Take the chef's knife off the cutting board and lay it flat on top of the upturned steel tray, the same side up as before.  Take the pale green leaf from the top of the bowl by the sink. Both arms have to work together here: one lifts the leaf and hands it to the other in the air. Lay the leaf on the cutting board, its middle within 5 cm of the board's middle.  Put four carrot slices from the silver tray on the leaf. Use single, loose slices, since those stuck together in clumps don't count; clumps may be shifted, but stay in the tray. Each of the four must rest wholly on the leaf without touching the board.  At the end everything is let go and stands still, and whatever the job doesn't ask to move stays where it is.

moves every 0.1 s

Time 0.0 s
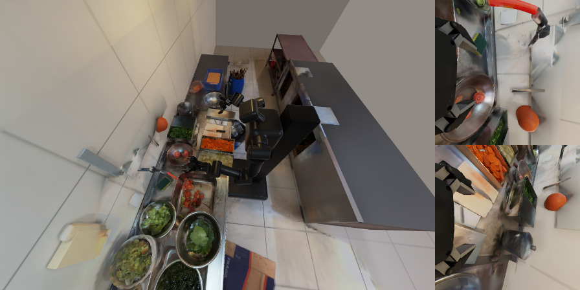C558 R498753521424561479472498596107e608740490 L429753362407528525526499597107e563750337

R502505494500502499460
R505509487500503499460
R510518473500505498460
R514525465500508497475
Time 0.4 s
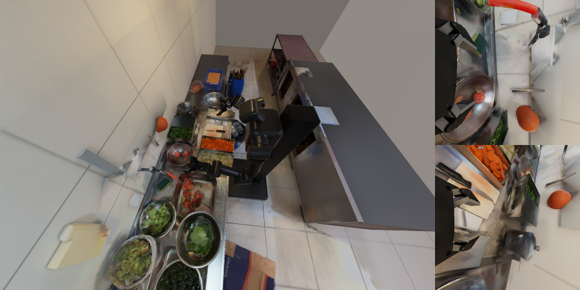C558 R499757517423562484477497597067e610741485 L429753362407528525526499597107e563750337

R516529458498508496487
R516529457498508496495e526496466
R516529457499509496500e528492469
R518529456499508496500
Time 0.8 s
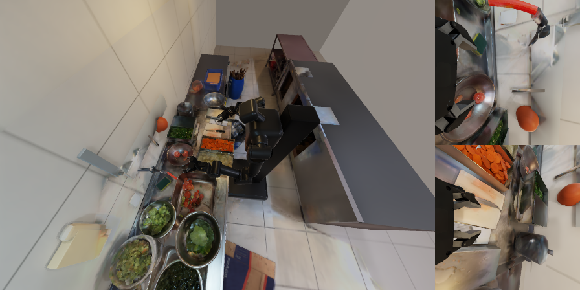C558 R506769500425566495493498600056e620740469 L429753362407528525526499597107e563750337

R517529455498508496500
R517529457498508496500
R514526460498507497500e523484487
R514524464499506497500
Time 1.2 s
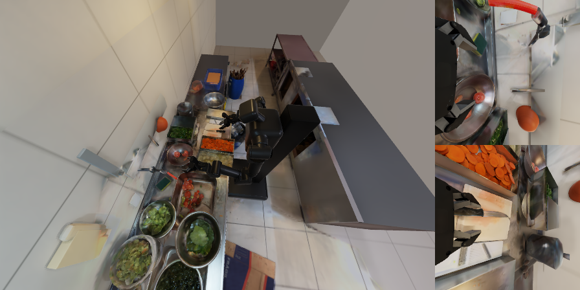C558 R511780485428569504505499600056e628735459 L429753362407528525526499597107e563750337

R511516475499504497500
R508512482498502498500
R504505493e505496506
R502503496e503498507
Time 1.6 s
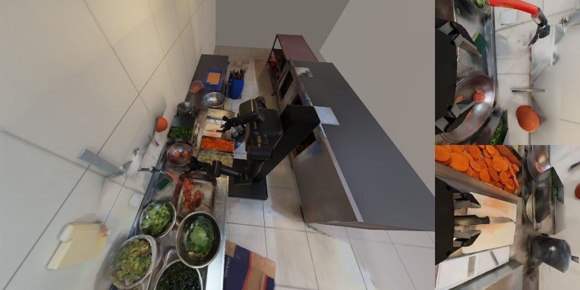C558 R513784479429570505508501600056e632733458 L429753362407528525526499597107e563750337

hold
hold
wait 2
R500502500
R500504501
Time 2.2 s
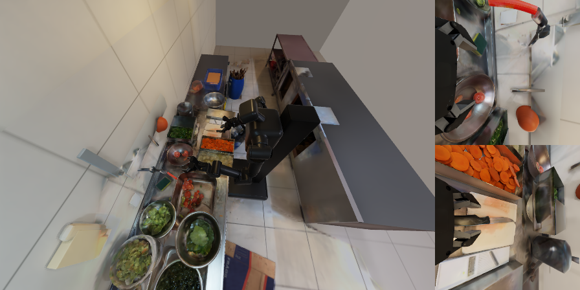C558 R513784479429571505508500600056e632732460 L429753362407528525526499597107e563750337

R500505501
R500504501e502497519
R499504501e503497524
R501505503
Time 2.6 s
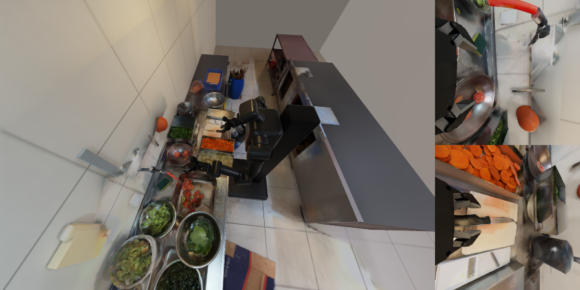C558 R513786479429570505508501600056e633732464 L429753362407528525526499597107e563750337

R500505502
R500505501e501497516
R500504501e501496520
R501505501
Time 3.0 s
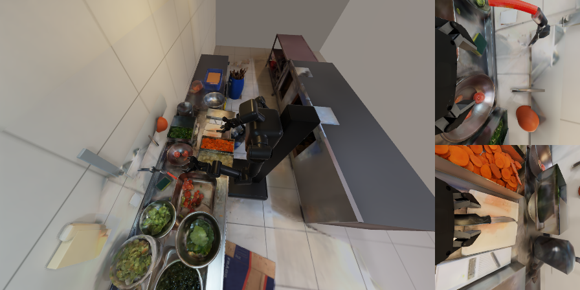C558 R513787479429570505508500600056e633731469 L429753362407528525526499597107e563750337

R500506500
R500505500e499497515
R499504501e499496520
R501505501
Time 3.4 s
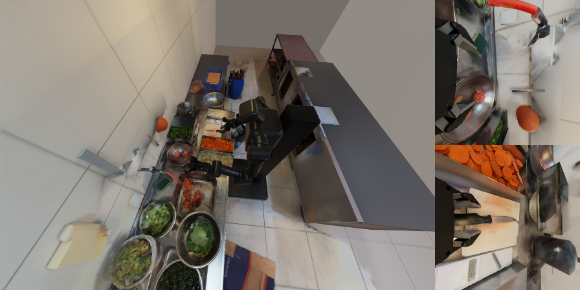C558 R513789480429570506508500600056e633730474 L429753362407528525526499597107e563750337

R501505500
R500505500
R500505500e498497514
R499504500e498496517
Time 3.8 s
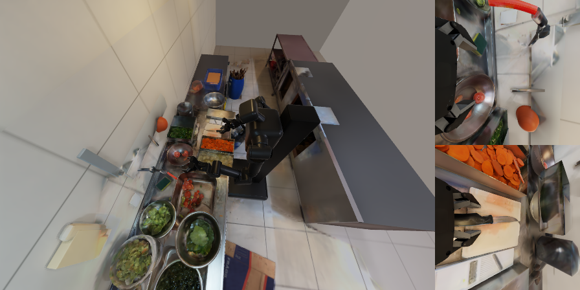C558 R513791480429570506508501600056e633729477 L429753362407528525526499597107e563750337

R501505500
R501505499
R500505500
R500506500
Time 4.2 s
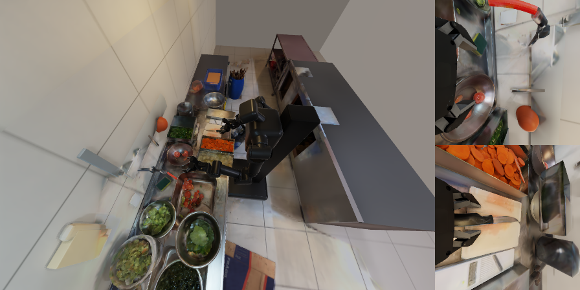C558 R513792480429570506508500600056e633729479 L429753362407528525526499597107e563750337

R500500500
R500500500500500500500
R499499500
hold
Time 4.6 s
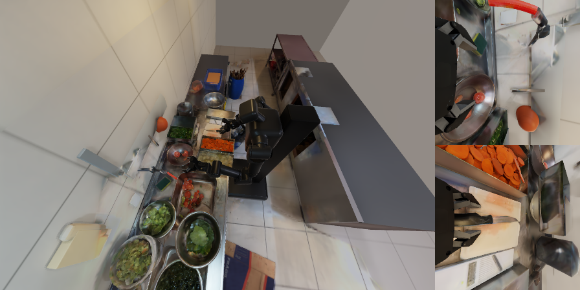C558 R512792480429570506508500600056e632729479 L429753362407528525526499597107e563750337

hold
R500498500500500500460
R500497500500500500460
R500498500500500500460
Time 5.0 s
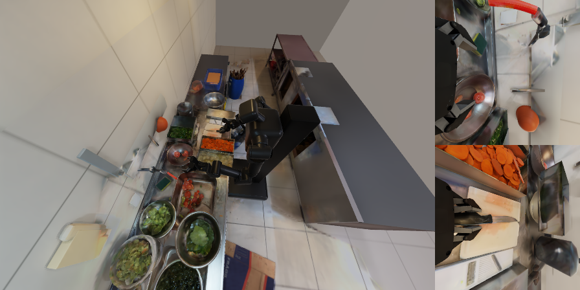C558 R512791480428570506508500600037e632729479 L429753362407528525526499597107e563750337

R501499500500500500465e500498505
R501499500500500500465e500498505
R500500500500500500465
R500493500
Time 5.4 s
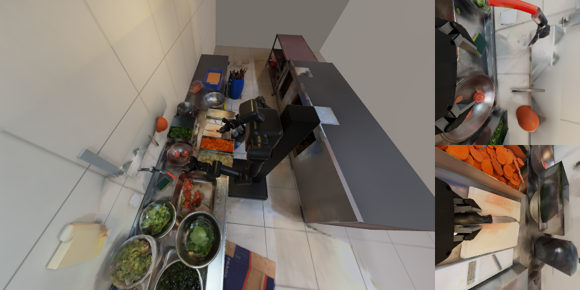C558 R512791480429570506508500600036e633728480 L429753362407528525526499597107e563750337

R500486500
R499476501
R499470501
R498475501e500496509
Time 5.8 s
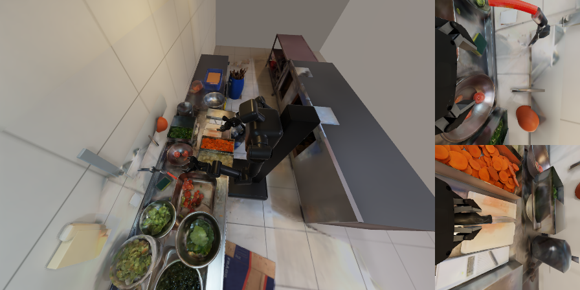C558 R513783479429570505508501600036e633728480 L429753362407528525526499597107e563750337

R498483501e500496510
R500492501
R499496501
hold
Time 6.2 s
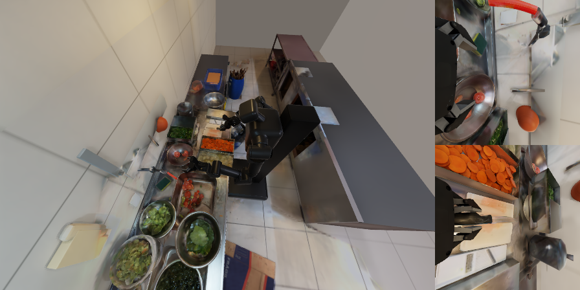C558 R512780480429570506508500600036e633727483 L429753362407528525526499597107e563750337

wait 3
R501495507
R503492513
R507485526
R510481536
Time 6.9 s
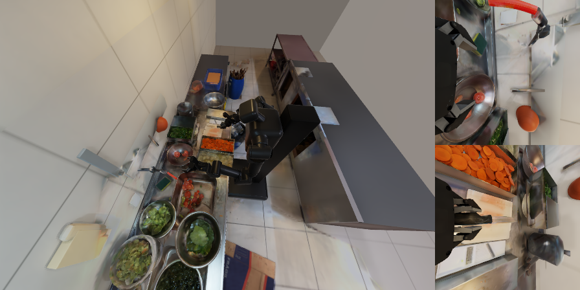C558 R514776486428570504508502600036e635724484 L429753362407528525526499597107e563750337

R511482545501502500490
R512486548
R513493550e508482514
R513497553e507482514
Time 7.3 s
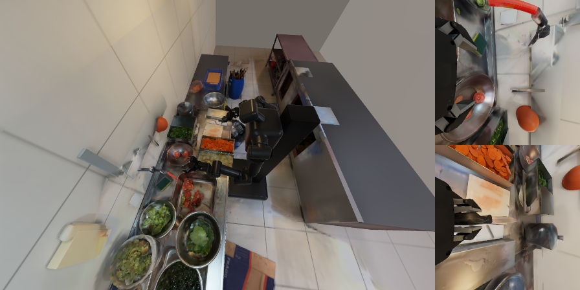C558 R518770504428569505509502600036e638718488 L429753362407528525526499597107e563750337

R514501554502502499490
R514501554501502499490
R514502553
R514501554501502499490
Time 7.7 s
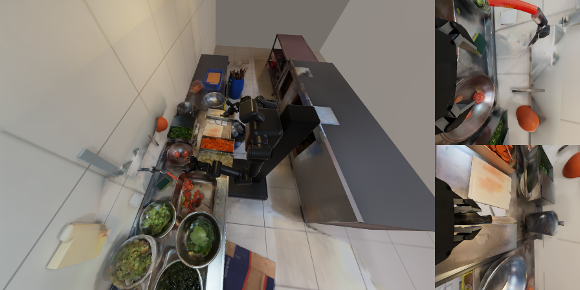C558 R524771524429570506510502599036e639713493 L429753362407528525526499597107e563750337

R513503551
R511505547
R509512535e495503505
R507518525e495507501
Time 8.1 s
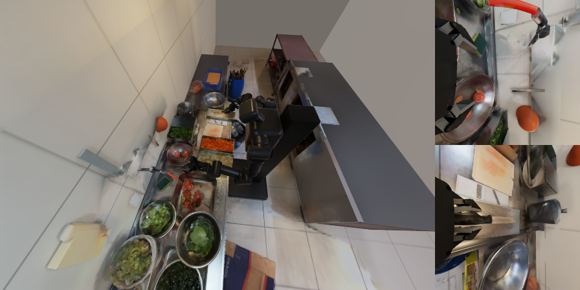C558 R528774541429570508511500599036e638712496 L429753362407528525526499597107e563750337

R502515511
R501511504
R499505500
R500504500
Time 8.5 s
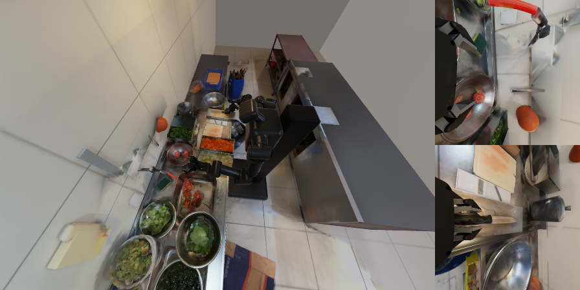C558 R528778543429570508511501599036e637714496 L429753362407528525526499597107e563750337

hold
hold
hold
hold
R500500500500501500528 L509498493499501498460
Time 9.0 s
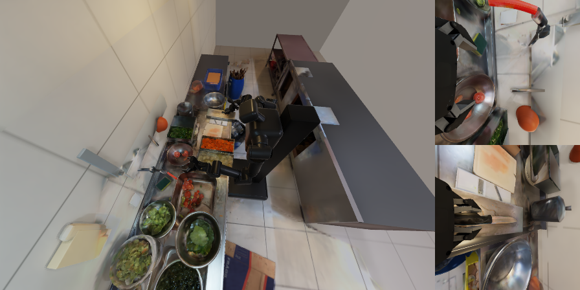C558 R528778543429570508511501599036e637714496 L429753362407528525526499597107e563750337

R500499500500501500528 L517497485498502496460
R500493500500500500525 L533493468497502492460
R500488500500500500508 L547492458496503489460e523489453
R500478498 L551489450494503489462e525485447
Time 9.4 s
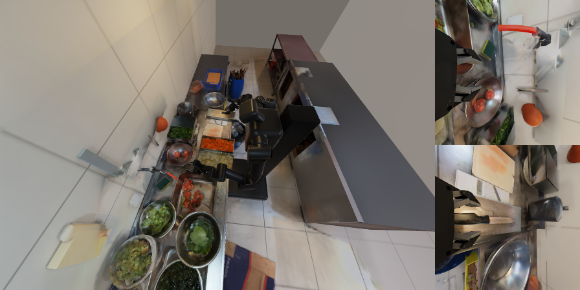C558 R528774542429570508512501599062e637713496 L444751351413541529531497595046e570748324

R500470497 L551492445492504488474
R493471484501494504500 L548494443493504487489
R486477470501489507500 L545496437493503487500
R482487455500485508500 L538499437490505487500
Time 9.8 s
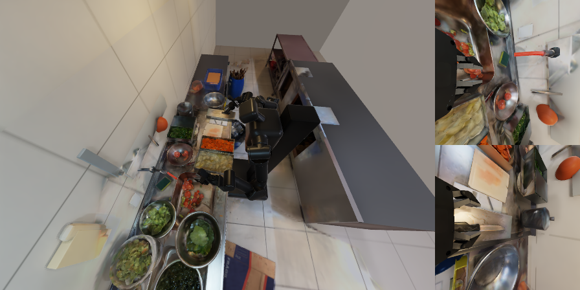C558 R523764534424565500501500600062e639711496 L462749329425559531538499593028e578738306

R478491447501483509500 L533501439486507486500
R478494443500482510500e499507494 L529505437485508485500
R477494442500482510500e496510496 L527507435485508485500
R475493443500482510500 L526510431485508485500
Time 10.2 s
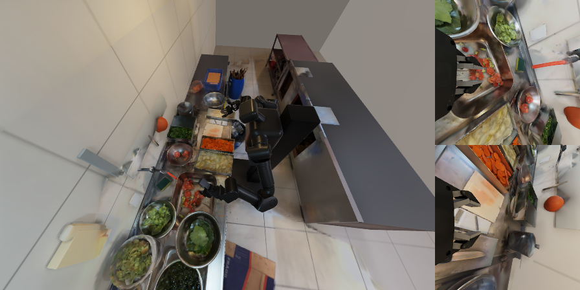C558 R515761515418555483478497598062e639713494 L472750308440575527548507587028e582722288

R475492442500481510500 L526511430485509484500
R475492443500482511500 L527513429485508483500
R475492444500482511500 L527512431485508484500
R475493444500482510500 L527512432486508484500
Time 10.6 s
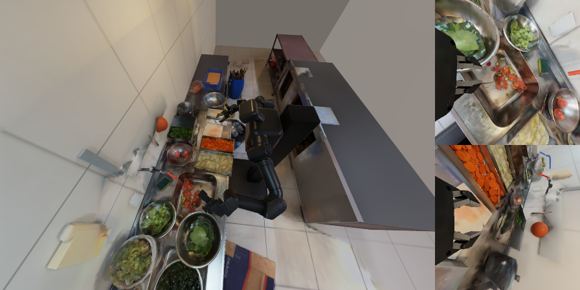C558 R503757489418541459452490587062e632718499 L483754277462591515563513577028e584700276

R475492444500482510500e473521509 L527513432486508484500
R475491444500481510500e468523507 L519516436487508484500
R474490444500482511500 L512519441488507485500
R473490444500482511500 L500521453490505489500
